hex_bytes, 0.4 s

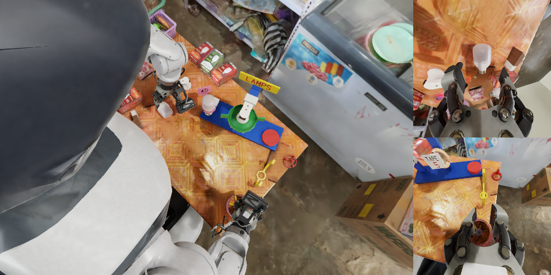R 171 796 16, 48 50 72, 84 -1 -55, 31. L -164 837 394, -20 97 -16, -77 -26 -59, 73. Camera 925, 1 96 28, 100 -1 0

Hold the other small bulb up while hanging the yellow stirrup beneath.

7CB81094A7F87FB808BF08088099417F87FE80362A
